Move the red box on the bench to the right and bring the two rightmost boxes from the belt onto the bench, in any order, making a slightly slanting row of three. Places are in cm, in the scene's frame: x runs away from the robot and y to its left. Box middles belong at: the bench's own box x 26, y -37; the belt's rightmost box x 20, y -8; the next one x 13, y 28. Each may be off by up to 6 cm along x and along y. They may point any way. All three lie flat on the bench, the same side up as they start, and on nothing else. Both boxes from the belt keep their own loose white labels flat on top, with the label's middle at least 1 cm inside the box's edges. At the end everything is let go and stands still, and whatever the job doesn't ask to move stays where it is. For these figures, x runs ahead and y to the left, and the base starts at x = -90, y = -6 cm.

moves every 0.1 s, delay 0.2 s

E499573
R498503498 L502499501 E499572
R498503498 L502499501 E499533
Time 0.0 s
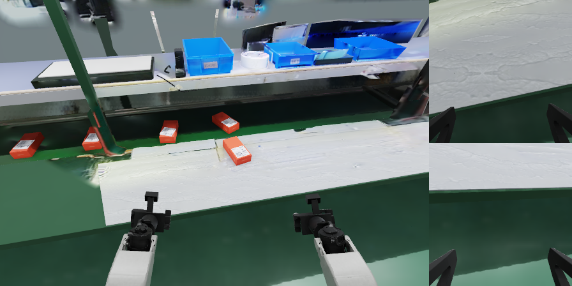C541 R590689363510561579598482501089e581658212 L442686365492560580599513500089e452658213 E500543

R499502499 L502499501
R503500496 L507500499500503500500
R506500493 L511499497501505501500
R514500484500500501491 L520499491501511502500
R520500477500499502491 L527500486501515503500
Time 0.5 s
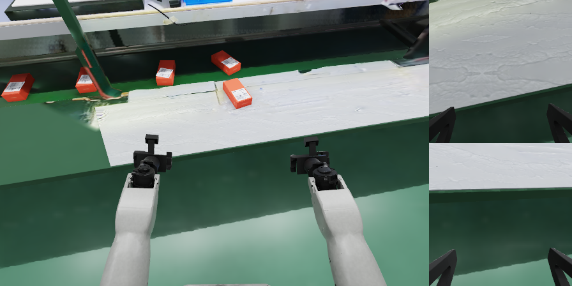C555 R586682358510560579598482501089e579651206 L439679360493560580599513499089e447651207 E500555

R525500472499499502486 L529501482501517504492
R527501470499500502491 L528500481501517505492
R517501479499500501495 L519500487501512503500
R515501479499499501491 L520499488501512503500
R517500476500498502491 L527499486502515503500
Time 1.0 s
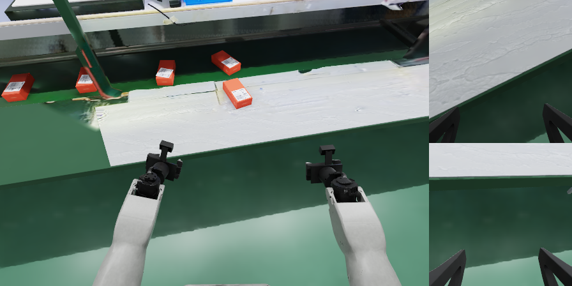C555 R597681348508561579599485501071e584649197 L453679353510559580595518475081e438649201 E500555

R516498481500499502495 L523499488502513503500
R522501478499500500492 L520501486501513503492
R520501475499500502492 L525499485501515504492
R514500480500499502495 L522499488501513503495
R518501478499500501491 L521499488501512503495
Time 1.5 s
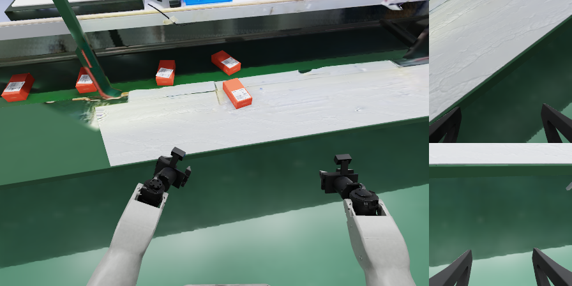C555 R605680339504561579599489503054e589647188 L466679346527558577585523453073e428647198 E500555

R520501476499499502491 L526498486502515503495
R514500481500499501495 L522498489502513503500
R519501478500500500491 L522498489502513503500
R519500475499499502491 L526497489502515503500
R514499481499499502495 L522495491502513502500
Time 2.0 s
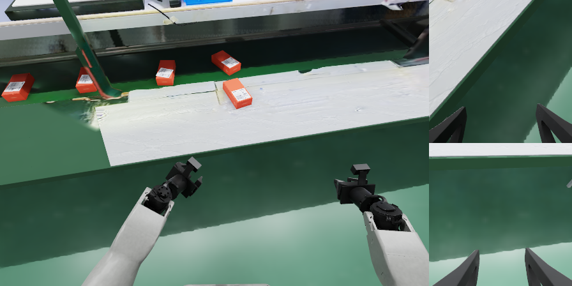C555 R614680329503561579599490504041e594644179 L478680340540558571573527437068e420644199 E500555

R519501478499500501492 L521496491502512503492
R520499477500499502492 L526497488502515504492
R514499482500499502495 L522497491502513503495
R518501478499500501491 L522496491502513502500
R519500476500499502491 L526497488502515503500
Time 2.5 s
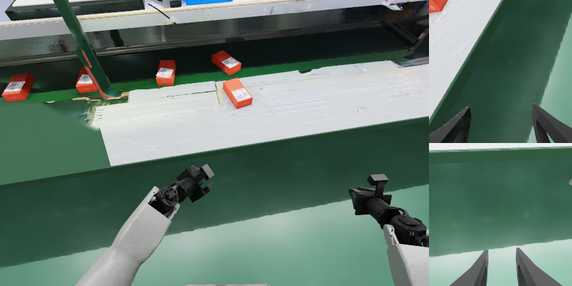C555 R624679319500561579600494504027e597640171 L492680332555559559553530421059e415642203 E500555

R514500480500499501495 L521497491502512503500
R517501478499500500492 L521496492502512503491
R515500480499500502492 L522497490502513503491
R514500481499499502495 L522496491502513502495
R515500483 L517496494501510502500
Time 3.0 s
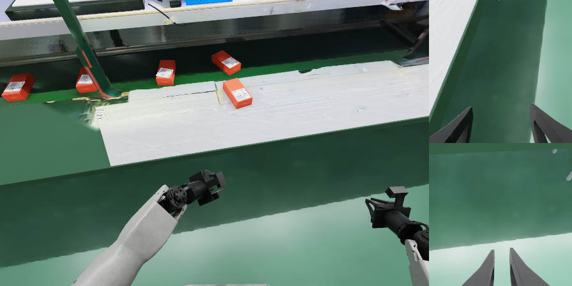C555 R630679311498561579600496505012e600636164 L502680328563560550536534413053e412641207 E500555

R511500486500499501500 L514498495501508502500
R508501488 L512498496502507502500
R507501490 L510498497501506501500
R506501492 L508499497500505501500
R504500494 L505499499501504501500
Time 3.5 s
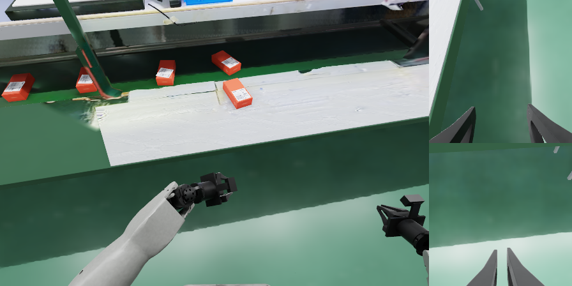C555 R636678305496560580600498506010e602633160 L510678324568561541522536409050e411640212 E500555

R505500494500500501490 L505499498501504501495
R505500494500500501490 L506500497501504501495
R506501493 L506500497500504501500
R504501494 L505500498500503501500
R502501497 L502500500
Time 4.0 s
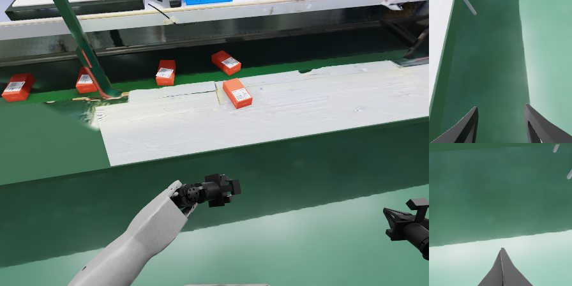C555 R639678302496560580600498506000e602632158 L514678322570562536515537408045e411640215 E500555

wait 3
B505498502
B510497503
B514496504
B518494504
B519494504
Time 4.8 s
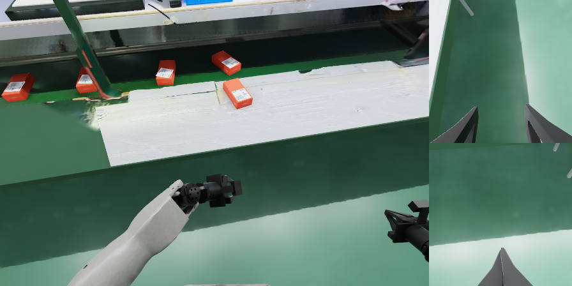C555 R639678302496561579600499506000e603632159 L514678323570562535513537408045e411640216 E500555

B519493504
B519493504
B519493504
B519493505
B519493504
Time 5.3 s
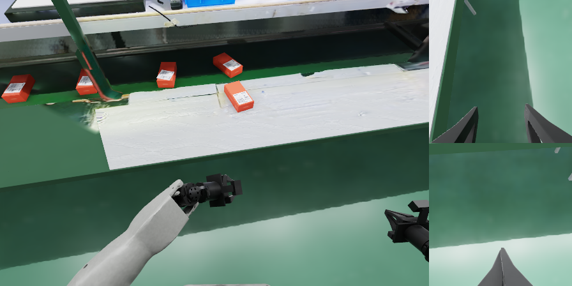C555 R642681308495561579600499508000e608635163 L517682326570562536515537408045e415643218 E500555

B520493504
B520494504
B520494504
B519494504
B519493504
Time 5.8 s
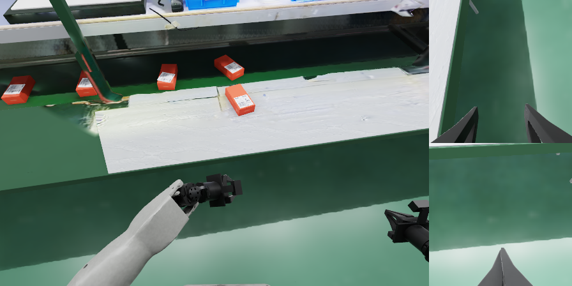C555 R643680307496561579600499507000e607634162 L518680327570562535514537408045e415642220 E500555

B519493504
B519493504
B519493504
B519493504
B519493505
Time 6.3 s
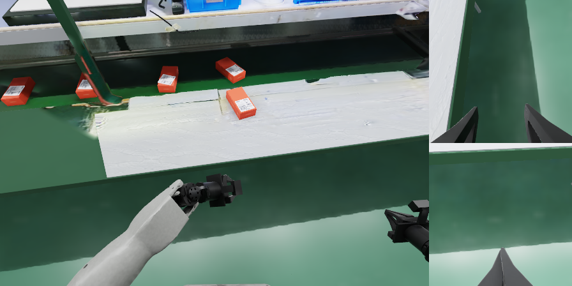C555 R645678306496561579600499506000e608632162 L520678327570562535513537408045e416640221 E500555

B519493505
B519493504
B519493504
B519493504
B519493504
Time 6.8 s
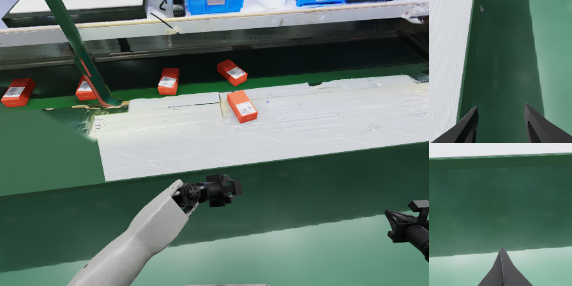C555 R643678308496561579600499506000e607631164 L518678329570562535514537408045e415640222 E500555

B520494504
B520494504
B520494504
B519493504
B519493504
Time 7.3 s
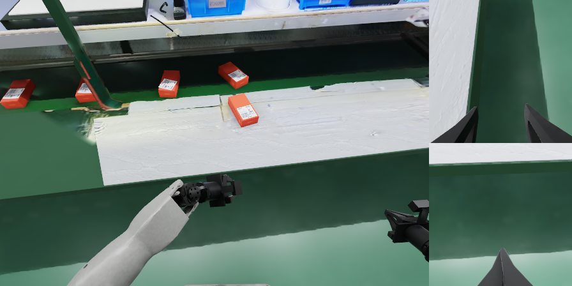C555 R641679306497561579600499505000e603633162 L516679328571562534512537408045e412641222 E500555

B519493504
B519493505
B519493505
B519493504
B519493504
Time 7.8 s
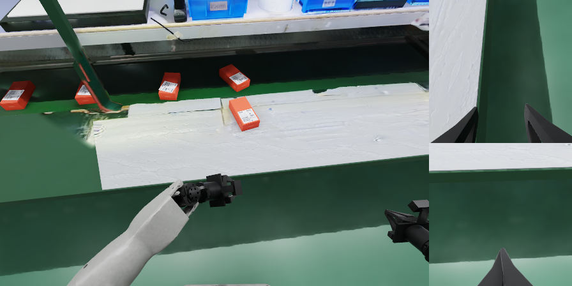C555 R645679308496561579600499506000e609633163 L520679328570562535513537408045e417641222 E500555

B519493504
B519493504
B519493504
B519493504
B519494504
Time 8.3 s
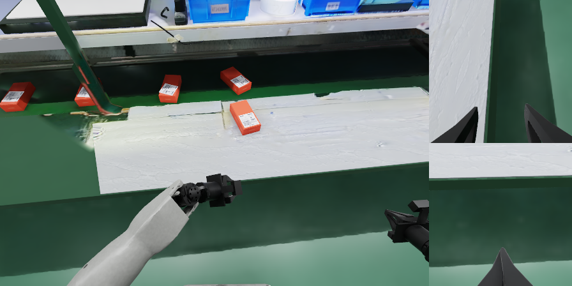C555 R645681306495561579600499507000e610634162 L520681326570562536514537408045e418643219 E500555

B519494504
B519494504
B520493504
B520493504
B520493504
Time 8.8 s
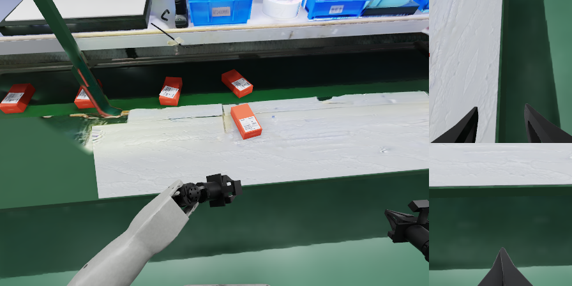C556 R642681304496561579600499506000e606635160 L517681325570562535513537408045e414643218 E500555

B519493504
B519493505
B519493505
B519493504
B519493504
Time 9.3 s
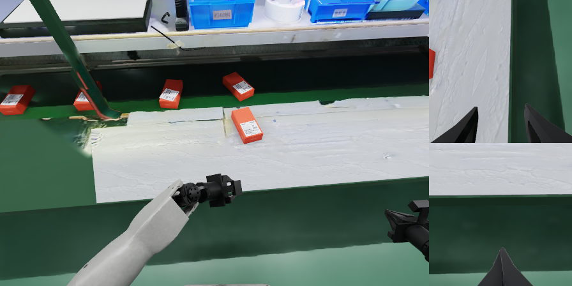C554 R640676308495561579600499507000e605630164 L515676328570562536514537408045e413638221 E500555

B519493504
B519493504
B519493504
B519493504
B519493504
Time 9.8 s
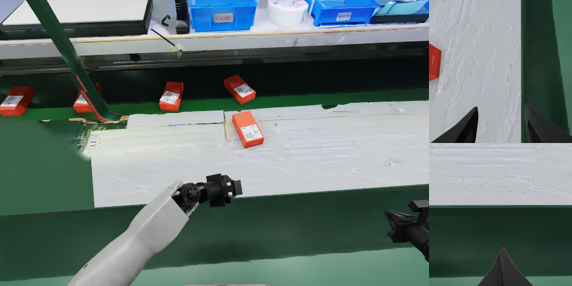C556 R643680304496561579600499506000e607634160 L518680324570562535513537408045e416642218 E500555

B519493504
B519493504
B519493505
B519493505
B519494504
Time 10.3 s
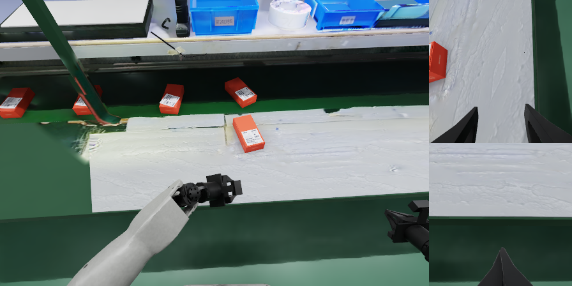C555 R643678307496561579600499506000e606632163 L518678328570562535513537408045e415640222 E500555

B519494504
B519493504
B519493504
B519493504
B519493504
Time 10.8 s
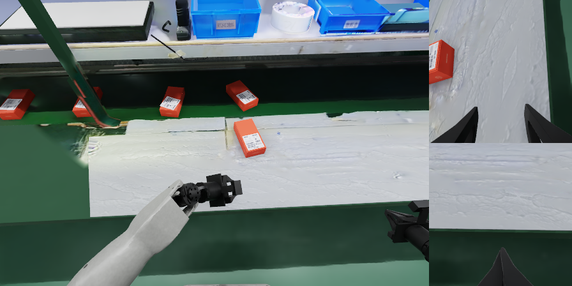C555 R645676310495561579600499507000e609630166 L520676330570562536514537408045e417638223 E500555

B519493504
B519493504
B519493504
B519493504
B519493504
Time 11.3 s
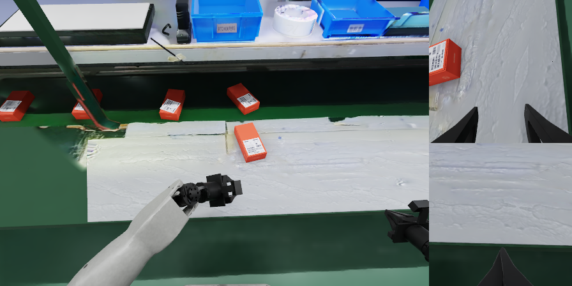C555 R640680307496561579600499506000e603634163 L515681328570562535513537408045e411643222 E500555

B519493504
B519493504
B519493505
B519493505
B519493504
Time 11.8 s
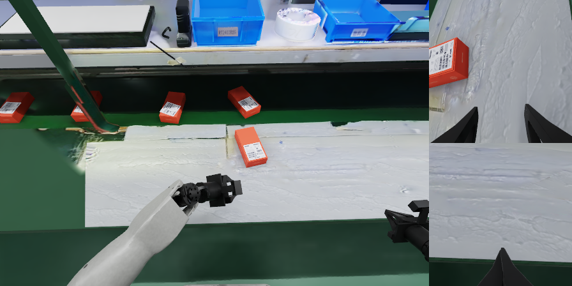C555 R642677303496561579600499506000e606631159 L517678323570562535513537408045e414640217 E500555

B520493504
B520494504
B519494504
B519493504
B519493504
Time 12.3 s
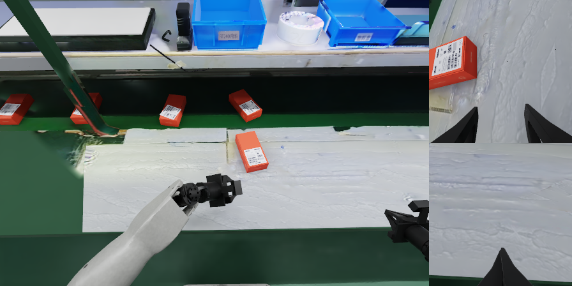C555 R647682303495561579600499507000e611636159 L522682323570562536514537408045e419644216 E500555

B519493504
B519493504
B519493504
B519493505
B519493504
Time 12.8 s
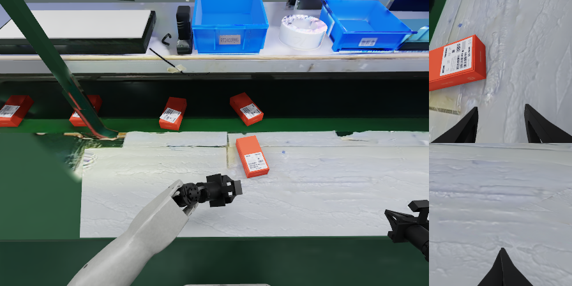C556 R643680304497561579600499505000e605633160 L518680326571562534512537408045e414642220 E500555

B519493504
B519493504
B519493504
B519493505
B519493504
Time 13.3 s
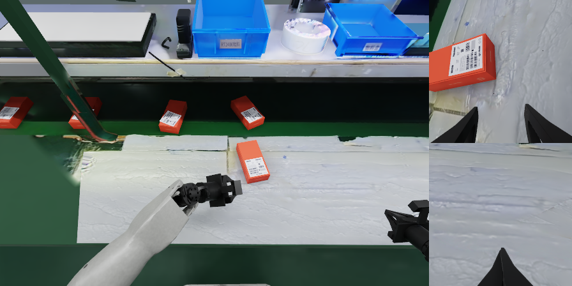C555 R647676306496561579600499505000e609629163 L522676328570562535513537408045e418638222 E500555

B519493504
B519493504
B519493504
B519493504
B519493504
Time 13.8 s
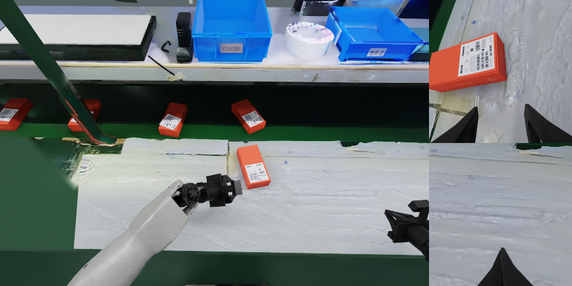C555 R643679307496561579600499506000e606633163 L518679328570562535513537408045e415641221 E500555

B519493505
B519494504
B519494504
B519493504
B519493504
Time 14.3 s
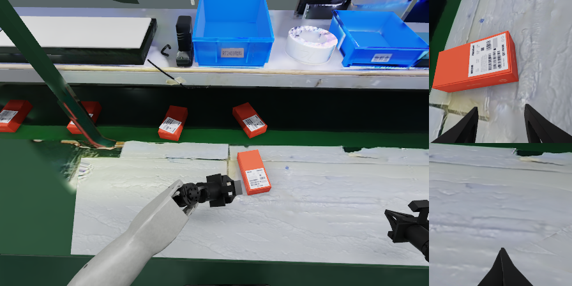C555 R643679306496561579600499506000e607633162 L518680326570562535514537408045e415642219 E500555

B519493504
B519493504
B519493504
B519493504
B519493505
